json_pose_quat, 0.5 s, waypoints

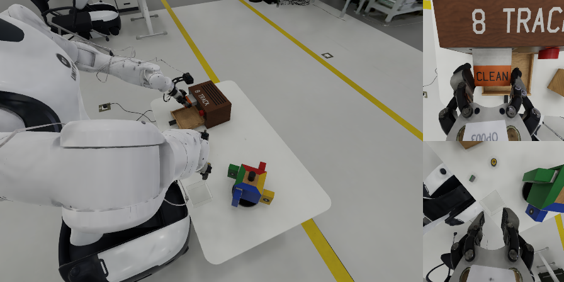R 390 -182 187, 18 25 -95, 82 -57 0, 38. L 496 318 99, 57 5 -82, 9 -100 0, 79. Camera 281 -559 865, 24 57 -78, 92 -39 0
{"right": {"position": [0.390, -0.182, 0.187], "rotation": [0.071, -0.875, -0.457, -0.140], "gripper": 0.038}, "left": {"position": [0.496, 0.318, 0.099], "rotation": [0.012, -0.953, -0.044, -0.300], "gripper": 0.079}}

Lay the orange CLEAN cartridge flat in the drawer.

{"left": {"position": [0.481, 0.318, 0.100], "rotation": [0.013, -0.953, -0.045, -0.300], "gripper": 0.063}}
